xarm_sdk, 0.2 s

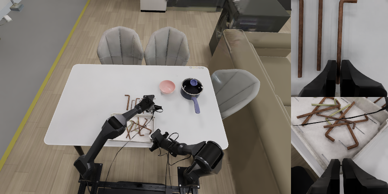R 203 -80 54, 48 50 -72, 72 -69 0, 2. L 430 -68 24, 30 -14 -94, -2 -99 14, 5. Camera -140 -42 1045, 56 2 -83, 4 -100 0
right.set_servo_cartesian([202.8, -79.6, 53.5, 179.9, -43.7, 46.5])
right.set_gripper_position(20)
left.set_servo_cartesian([430.2, -67.8, 23.8, 171.8, -17.8, 1.1])
left.set_gripper_position(54)

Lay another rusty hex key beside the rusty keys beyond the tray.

right.set_servo_cartesian([201.9, -80.6, 51.8, 180.0, -43.1, 46.5])
right.set_gripper_position(27)
left.set_servo_cartesian([429.9, -65.7, 14.8, 172.5, -17.4, 1.4])
left.set_gripper_position(187)
